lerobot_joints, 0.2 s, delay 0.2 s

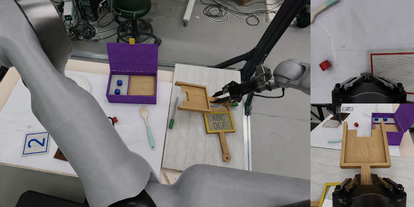R joints 32 53 -101 78 66 16 -47, 466 -10 95, -15 77 -62, 98 19 0, 22. L joints 113 52 2 -126 -41 1 -25, 234 425 8, 26 2 -96, -97 0 -26, 0. Camera 6 173 872, 46 7 -88, 15 -99 0
{"right_j1.pos": 32.4, "right_j2.pos": 53.5, "right_j3.pos": -100.8, "right_j4.pos": 78.4, "right_j5.pos": 66.2, "right_j6.pos": 15.6, "right_j7.pos": -47.1, "right_grip.pos": 25, "left_j1.pos": 113.3, "left_j2.pos": 52.0, "left_j3.pos": 2.3, "left_j4.pos": -125.9, "left_j5.pos": -41.4, "left_j6.pos": 1.4, "left_j7.pos": -25.3, "left_grip.pos": 0}

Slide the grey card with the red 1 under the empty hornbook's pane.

{"right_j1.pos": 32.4, "right_j2.pos": 53.5, "right_j3.pos": -100.8, "right_j4.pos": 78.4, "right_j5.pos": 66.2, "right_j6.pos": 15.6, "right_j7.pos": -47.1, "right_grip.pos": 0, "left_j1.pos": 114.4, "left_j2.pos": 50.0, "left_j3.pos": 6.5, "left_j4.pos": -128.9, "left_j5.pos": -37.7, "left_j6.pos": 3.2, "left_j7.pos": -30.8, "left_grip.pos": 0}
